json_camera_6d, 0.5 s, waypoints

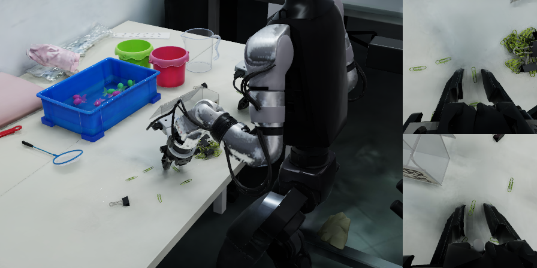R 118 -85 1573, -53 53 66, 48 -46 75, 34. L -66 73 1315, -24 49 84, 89 -23 39, 34. Camera 759, 0 -85 -52
{"right": {"position": [0.118, -0.085, 1.573], "rotation": [-0.698, -0.716, 0.009, 0.478, -0.456, 0.751], "gripper": 0.034}, "left": {"position": [-0.066, 0.073, 1.315], "rotation": [-0.384, -0.841, 0.381, 0.890, -0.228, 0.394], "gripper": 0.034}}

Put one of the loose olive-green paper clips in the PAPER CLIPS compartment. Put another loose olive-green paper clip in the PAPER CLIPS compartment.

{"right": {"position": [0.119, -0.081, 1.571], "rotation": [-0.706, -0.708, 0.016, 0.470, -0.451, 0.759], "gripper": 0.000}, "left": {"position": [-0.059, 0.077, 1.315], "rotation": [-0.394, -0.831, 0.393, 0.892, -0.243, 0.381], "gripper": 0.000}}
